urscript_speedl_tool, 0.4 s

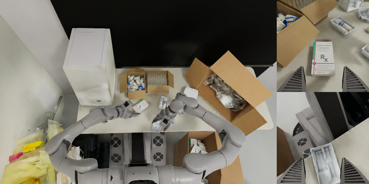R 167 1279 358, -26 95 -17, -84 -14 52, 89. L -8 1273 481, 50 77 40, 62 0 -78, 94. Camera 1335, 1 90 44, 100 -1 0

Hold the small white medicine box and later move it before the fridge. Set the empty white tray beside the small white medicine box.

speedl(in_tool([0.014, 0.002, 0.026, 0.47, 0.03, -0.50]), a=5) # right
rq_move(66) # right
speedl(in_tool([-0.003, 0.006, 0.002, 0.00, 0.00, 0.00]), a=5) # left
rq_move(56) # left
